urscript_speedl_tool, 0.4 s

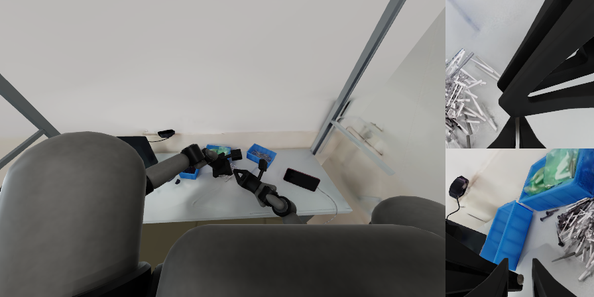R 60 558 399, -61 21 76, 55 81 21, 16. L 32 566 398, 57 82 5, 9 0 -100, 2. Base. Camera 678, 0 71 70, 100 0 0

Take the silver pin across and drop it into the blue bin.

speedl(in_tool([-0.001, 0.000, 0.000, 0.00, -0.01, 0.00]), a=5) # right
rq_move(222) # right
speedl(in_tool([0.000, 0.000, 0.000, 0.00, 0.00, 0.00]), a=5) # left
rq_move(252) # left
set_base([0.000, 0.000, 0.000])
